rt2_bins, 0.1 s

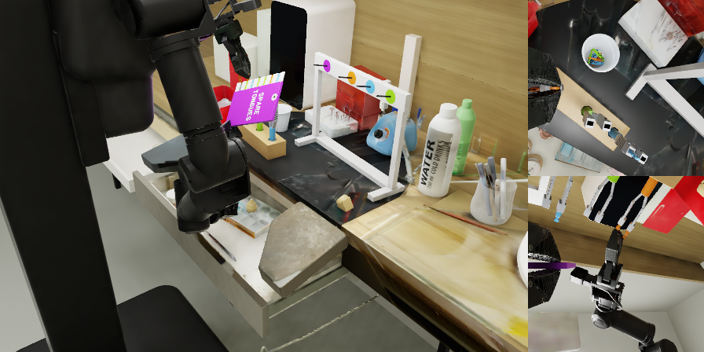R 262 -9 150, 54 62 57, -79 13 60, 7. L 430 161 201, 21 -33 -92, -82 -57 1, 4. Camera -380 -1075 737, 49 70 -52, 81 -58 -1

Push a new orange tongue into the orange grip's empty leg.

0 128 128 128 128 128 128 255 128 128 127 128 128 128 255
